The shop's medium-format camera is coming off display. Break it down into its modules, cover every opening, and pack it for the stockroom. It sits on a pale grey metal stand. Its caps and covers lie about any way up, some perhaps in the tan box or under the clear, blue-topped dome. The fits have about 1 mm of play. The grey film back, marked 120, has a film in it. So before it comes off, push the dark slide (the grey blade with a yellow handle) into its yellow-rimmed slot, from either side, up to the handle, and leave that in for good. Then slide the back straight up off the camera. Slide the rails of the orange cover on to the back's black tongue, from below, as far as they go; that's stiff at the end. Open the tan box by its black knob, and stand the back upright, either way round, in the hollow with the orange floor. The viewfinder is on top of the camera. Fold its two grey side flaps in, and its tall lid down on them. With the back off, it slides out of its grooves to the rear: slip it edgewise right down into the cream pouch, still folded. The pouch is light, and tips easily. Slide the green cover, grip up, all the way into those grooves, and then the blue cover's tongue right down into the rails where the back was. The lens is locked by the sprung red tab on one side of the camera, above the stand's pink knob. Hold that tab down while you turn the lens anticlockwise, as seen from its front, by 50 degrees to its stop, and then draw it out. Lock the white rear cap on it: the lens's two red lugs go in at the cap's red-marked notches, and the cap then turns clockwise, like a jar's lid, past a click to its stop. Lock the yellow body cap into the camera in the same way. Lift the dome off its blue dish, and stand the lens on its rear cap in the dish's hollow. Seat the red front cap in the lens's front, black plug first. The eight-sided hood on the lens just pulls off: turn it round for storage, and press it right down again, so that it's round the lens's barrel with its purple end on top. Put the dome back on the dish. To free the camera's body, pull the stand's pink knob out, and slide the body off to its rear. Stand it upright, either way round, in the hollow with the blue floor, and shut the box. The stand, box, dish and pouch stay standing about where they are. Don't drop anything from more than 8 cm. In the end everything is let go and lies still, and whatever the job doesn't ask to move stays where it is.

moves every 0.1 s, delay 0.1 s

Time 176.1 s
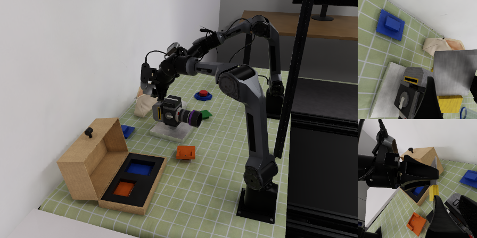C531 R488639542440535428460565565027 L478636528457567560504435576045

R500501502 L495484516508497499490
R500501502 L496484515508497499490
R499501502 L497485515507497500490
R500501502 L497485513507497500490
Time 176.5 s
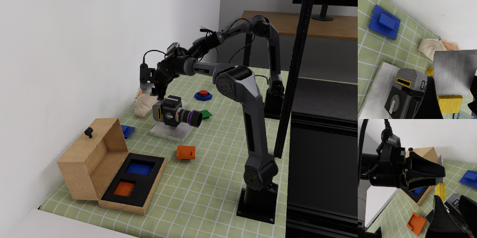C531 R488639542440535428460565565027 L477636531457566562500432573045

R500501502 L497484511506498501490
R500501502 L497484508505499502490
R500501502 L498483506504500503490
R500501502 L498484506504500503490
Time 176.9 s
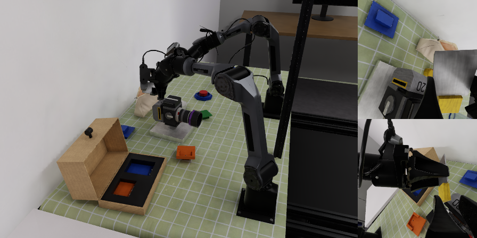C531 R488640542440535428460565565027 L476636532457566562497430572045

L498484506504500503490
L498484506504500503490
L498484506504500503490
L498484506504500503490
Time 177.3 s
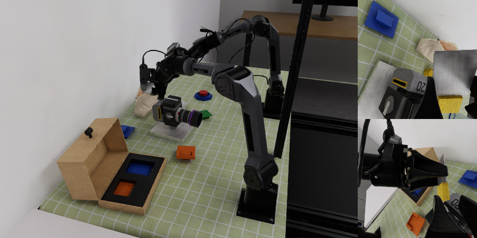C531 R488640543440535428460565565027 L476636532457566562497430572045

L499486505504500502490
L500491503
L500495501
L501496500
